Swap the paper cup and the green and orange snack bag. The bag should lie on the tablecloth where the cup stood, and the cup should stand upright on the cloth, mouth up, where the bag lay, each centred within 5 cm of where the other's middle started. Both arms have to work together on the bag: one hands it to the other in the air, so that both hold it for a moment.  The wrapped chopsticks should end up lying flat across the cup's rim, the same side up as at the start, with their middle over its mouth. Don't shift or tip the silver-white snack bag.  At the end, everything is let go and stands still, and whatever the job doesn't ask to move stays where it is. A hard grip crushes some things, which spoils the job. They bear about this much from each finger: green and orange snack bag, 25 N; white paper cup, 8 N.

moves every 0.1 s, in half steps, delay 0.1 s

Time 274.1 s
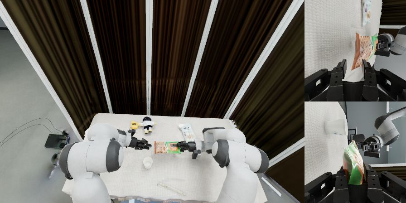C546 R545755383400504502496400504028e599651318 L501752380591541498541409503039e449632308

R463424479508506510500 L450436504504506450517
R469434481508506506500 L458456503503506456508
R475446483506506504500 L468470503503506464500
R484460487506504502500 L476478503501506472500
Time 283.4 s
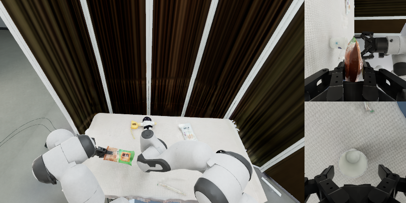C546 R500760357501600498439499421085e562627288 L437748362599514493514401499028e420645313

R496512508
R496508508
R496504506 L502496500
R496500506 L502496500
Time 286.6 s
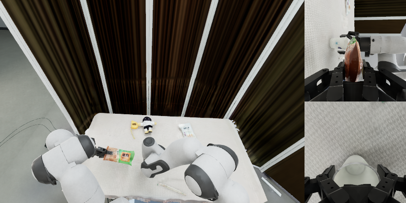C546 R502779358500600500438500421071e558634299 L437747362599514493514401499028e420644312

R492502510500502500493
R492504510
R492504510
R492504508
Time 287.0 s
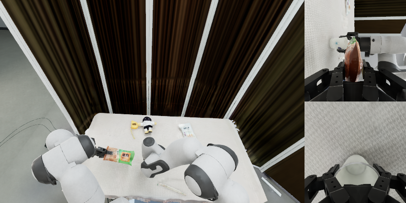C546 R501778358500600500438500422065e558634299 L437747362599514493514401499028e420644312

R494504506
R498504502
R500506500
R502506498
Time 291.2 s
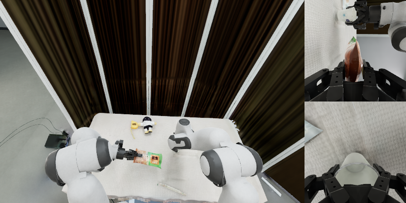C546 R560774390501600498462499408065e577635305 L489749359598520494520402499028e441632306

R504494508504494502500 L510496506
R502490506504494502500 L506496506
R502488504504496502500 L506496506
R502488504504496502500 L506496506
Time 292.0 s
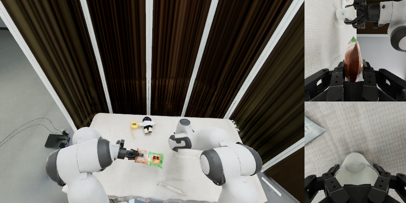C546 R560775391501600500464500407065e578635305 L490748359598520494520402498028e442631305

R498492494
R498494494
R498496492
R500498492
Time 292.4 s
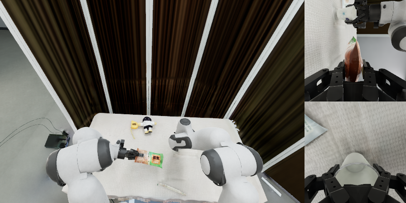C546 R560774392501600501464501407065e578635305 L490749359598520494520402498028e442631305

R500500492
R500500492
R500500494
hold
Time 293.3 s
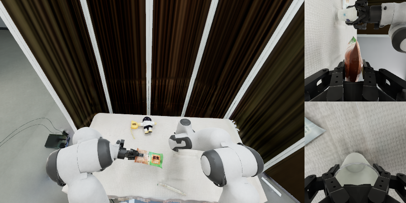C546 R560773391500600500463500407065e578634304 L490749359598521494521402499028e442631305

R500522502 L512560500501500520500
R500530502 L516578497501500526500
R500534504 L520588495501500528500
R498538508 L520592493501502528500
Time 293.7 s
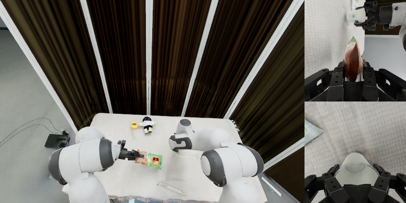C546 R560775389500600499464500407065e578635305 L491757360594533495533406498028e444631306

R500534510 L516582493501502522500
R500530512 L512574496503502518500
R500524512502500500520 L508558496502502510500
R502520514502500500520 L506546496
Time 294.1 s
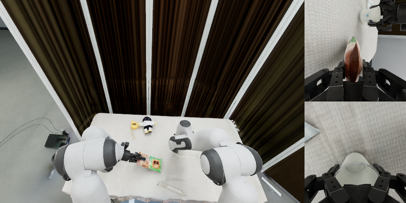C546 R560777389500600499464499407068e578635306 L492767359590543494543410499028e446633309

R502518514502500500516 L502536498504502506540
R502518514502500500507 L498532500506502508540
R502508512 L492536502507502520539
R500496510 L486540500507504530530
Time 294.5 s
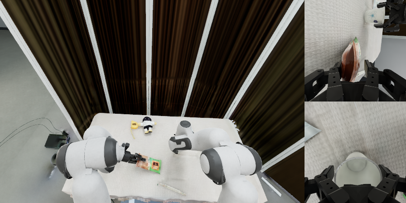C546 R560778389499600500463500407085e578636306 L491770359588548495548412500049e447633310

R500474510 L476540499507504540521
R498456510 L470534495506504548513
R498436502 L462524493503502544500
R498420492 L456516489503504540500
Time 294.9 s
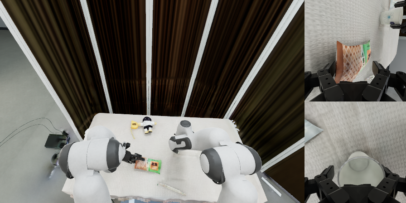C546 R560776391499600502463501407085e578635305 L487776362576565497565424498070e450632308

R493410468 L449510486501506530500
R488408450 L446508486501506520500
R485418424 L444496486499506516500
R483430403 L442486486498506514500
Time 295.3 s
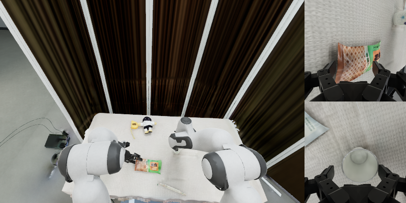C546 R558766390499600502463502407085e577631298 L481777362568573498573432497070e451629304

R482446387 L443464484499504516500
R482456379 L445444482501504520500
R482466375 L447426478501504524500
R482470375 L449416476501504526500
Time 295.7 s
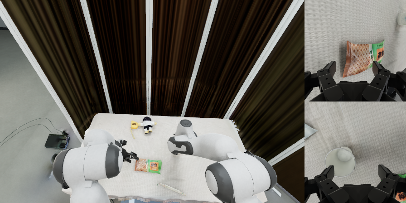C546 R555761377499600501463500407085e576626287 L473771362562578497578437497070e451626296

R480476377 L449410472503504526500
R480480379 L449410470503504528500
R480486383502500498460 L449412466501504528500
R480490385502500498460 L451414462501504526500
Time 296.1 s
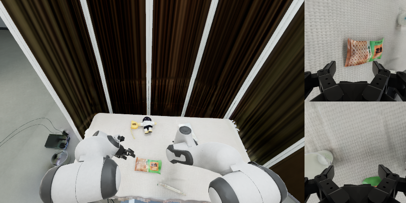C546 R552760362499600499464498407081e574622276 L467757362552585498585448496070e453621280

R480496387504502498460 L451414462499504526500
R480498389504502500463 L451414460499504526500
R480504391504504500472 L449416460499504526500
R480508393504504498482 L451416460499502526500
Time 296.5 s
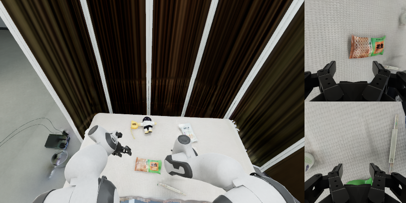C546 R548762347499600498465498406043e573620266 L461743360542591499591458495070e455620264

R483514395504504498491 L451418460499502528500
R483520399 L451418460497504528500
R485528404 L451422462497504528500
R487532416 L453428466497504528500
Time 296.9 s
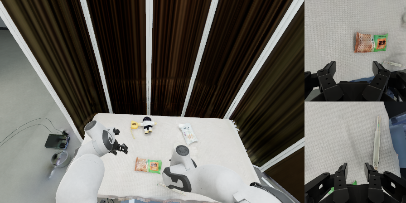C546 R544766333499600498465498406034e572620260 L455730356532595500595468495070e458621250

R492526434 L459444473497502524500
R494526450 L463456477495502520500
R495526462 L467468481495502518500
R495526468 L469476485493504516500
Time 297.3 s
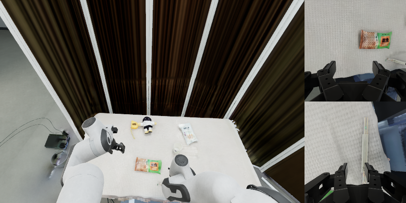C546 R544770326500600500465500406034e571620259 L452722354525597502597475495070e461624241

R493528472 L472480487492504514500
R491526476 L476484489492504512500
R491524480 L478490489492504512500
R491524482 L480492489492504510500
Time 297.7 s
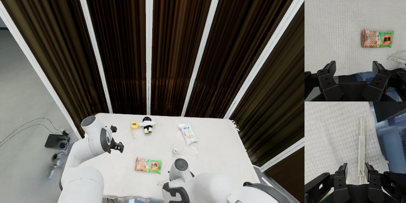C546 R543774323500600500465500406034e570620261 L450719353522597502597478495070e462624239

R493524482 L480494491492504510500
R493524484 L480494491492502510500
R495520484 L480496491492502510500
R498516488 L480498491492502510500
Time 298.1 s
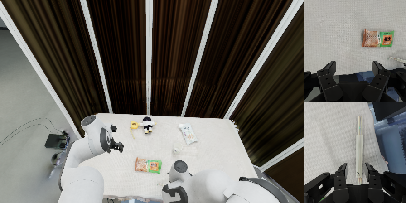C546 R542776322499600500465500406034e569621265 L450718353521598502598479495070e463625239

R500510490 L482498491494504510500
R500506494 L482500491494504508500
R500504494 L486500494494502506500
R500502494 L490500496496502504500
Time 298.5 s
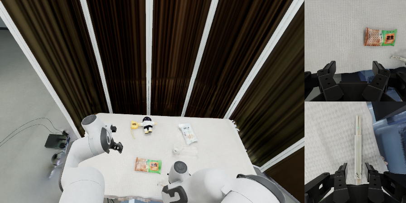C546 R542777321499600500464500407034e569621266 L448718352518598500598482494070e464625239

R500502494 L494500500
R502502496
R502502496
R504502498
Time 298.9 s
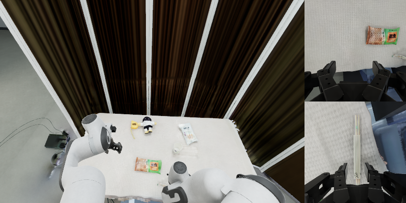C546 R542777321500600500464500407034e569621266 L447718351517599499598483494070e464625239

hold
hold
hold
hold
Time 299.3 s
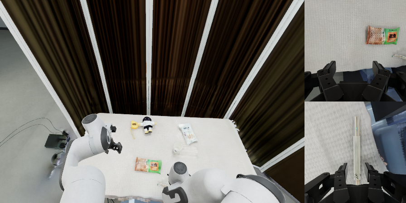C546 R542778321500600500463500407034e569621266 L447718351517599499598483494070e464625239

hold
hold
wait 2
R500508498
R502516496
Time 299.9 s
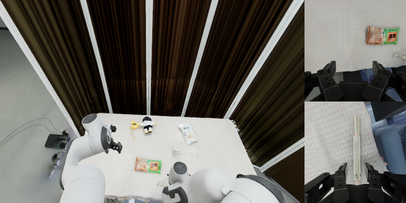C546 R542778321500600500464500407034e569621267 L447718352517599499598483494070e464624240

R504524494
R504528492
R504528492
R502526494
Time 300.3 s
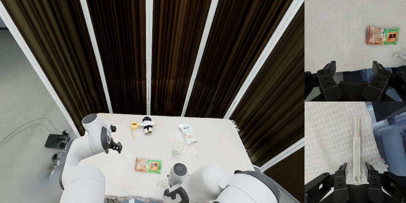C546 R543781320500600501464501407034e569622272 L447718352517599499598483494070e464624240

R500524496
R500524498
R500520502
R500518504
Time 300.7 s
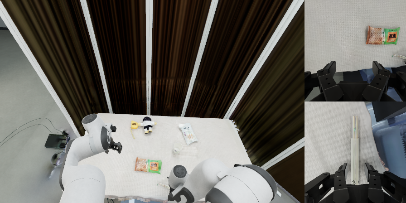C546 R543784319500600501465501407034e570623278 L447718352517599499598483494070e464624240

R496512506
R492508508
R492504508
R494500510
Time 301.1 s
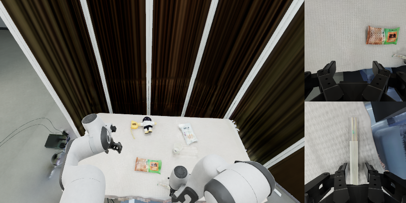C546 R544785318500600500464500407034e570624281 L447718352517599499598483494070e464624240

R494500510
R496500510
R496500508
R498500504
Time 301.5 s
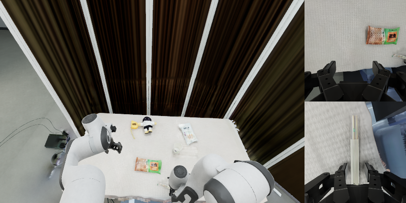C546 R543785319499600500464500407034e570624282 L447718352517599499598483494070e464624240

hold
hold
hold
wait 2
R502500500500502498466
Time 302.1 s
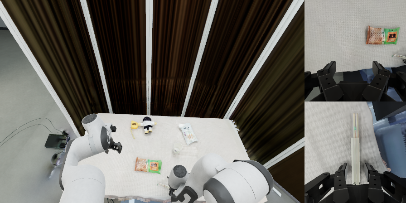C546 R543785319500600500464500407034e570624282 L447718352517598499598483494070e464624240

R502500500500502498466
R500498500500500500470
R500498500500498500479
R500498498500498500488
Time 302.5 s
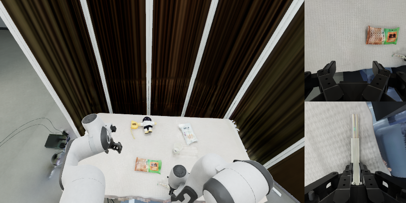C546 R543785319500600500462500407011e570624282 L447718352517598499598483494070e464624240

R504496500500498500488
R504484502500500500488
R506472502
R508450506
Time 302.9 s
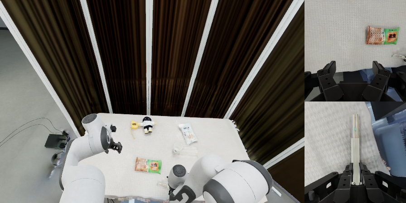C546 R542785319499600498461498408011e569623279 L447718352517598499598483494070e464624240

R510428510504496498490
R515410524506494498490
R515398536508494498490
R518398551508496500490
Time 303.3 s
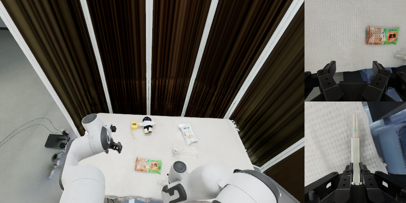C546 R543777321500600497462497408011e569621267 L447718352517598499598483494070e464624239

R522404561508496500490
R524418571506498502490
R527430579
R531444587
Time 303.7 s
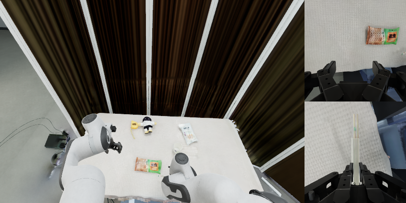C546 R544765330499600499462499407011e572620255 L447718352517598499598483494070e464624239

R535454593
R535464597
R533474599
R529486599
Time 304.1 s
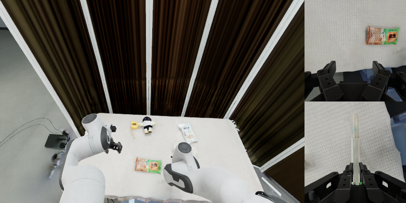C546 R548757343499600501462501408011e572620257 L447718352517599499598483494070e464624239

R527494601
R527500603
R527504605
R528506607
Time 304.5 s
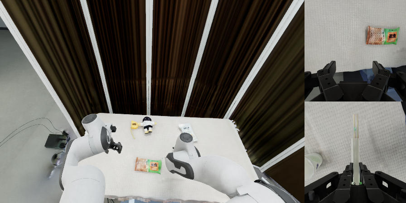C546 R551755356499600501462501408011e573620266 L447718352517599499598483494070e464624239

R528510609
R528514609
R530516609
R523516581
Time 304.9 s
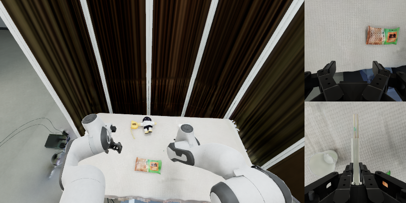C546 R555756370499600501462500408011e575622278 L447718352517599499598483494070e464624239

R522518575
R520516567
R520514565
R518512553
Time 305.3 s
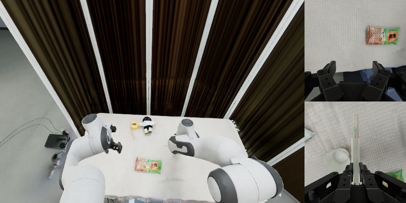C546 R557757379499600500462500408011e576625286 L447718352517599499598483494070e464624239

R518512547
R517512541
R517510539
R517508537
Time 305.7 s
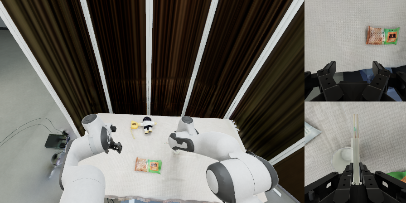C546 R557759384498600500461499408011e577627291 L447718352517598499598483494070e464624239

R517508535
R517508529
R517508527
R517508527
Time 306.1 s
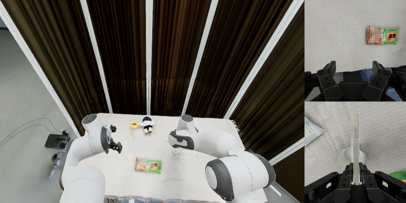C546 R558759388498600500461499408011e577628294 L447718352517598499598483494070e464624239

R515506526
R515504522
R513504518
R512504514
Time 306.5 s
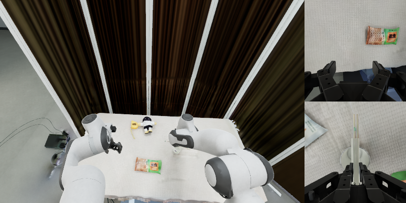C546 R558760389498600500461499408011e578629295 L447718352517598499598483494070e464624239

R512502512
R514502510
R512502510
R508502506
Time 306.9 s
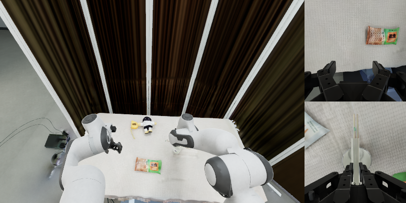C546 R560760390499600500463500407011e578629296 L447718352517598499598483494070e464624239

R502502504
hold
hold
hold
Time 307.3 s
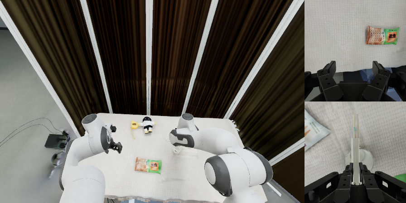C546 R560760391500600500463500407011e578630297 L447718352517598499598483494070e464624239

hold
R496504496
R494508492
R494516490
R492524488
R492526490
R492526492
R494520496
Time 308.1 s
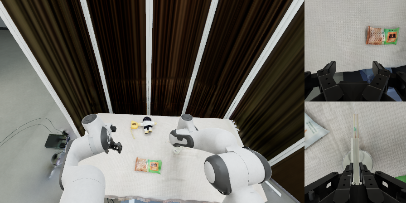C546 R560763390500600498464498407011e578630298 L447718352517598499598483494070e464624239

R494516498
R494510500506502500520
R494506500506502500520
R494504500506502500520
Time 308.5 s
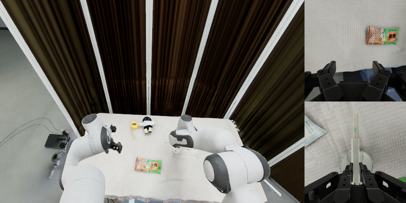C546 R560765389500600497465497407021e578631299 L447718352517598499598483494070e464624239

R494504500506504500511
R494498500506504500500
R496492498504504500500
R498474496
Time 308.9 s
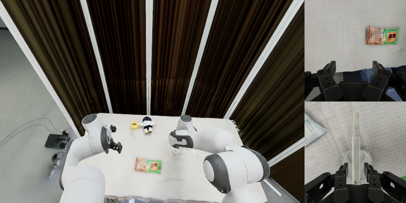C546 R559765390500600499464499407032e578631299 L447718352517598499598483494070e464624239

R502454496
R502428496
R502408494
R500392490
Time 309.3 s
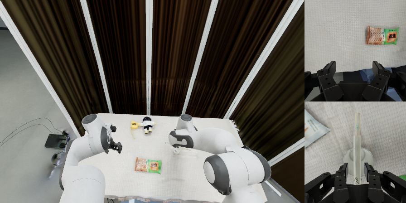C546 R559760391501600500464501407032e578629296 L447718352517598499598483494070e464624239

R498386486
R495392484
R493404484
R493434482
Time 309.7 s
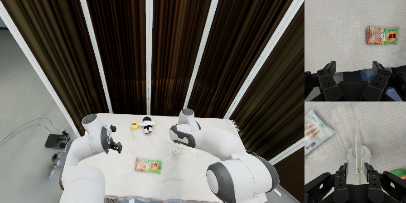C546 R560745392502600501463502407032e577626289 L447718352517598499598483494070e464624239

R493460484
R493480484496498504500
R493490484496498504500
R493492484496498506500
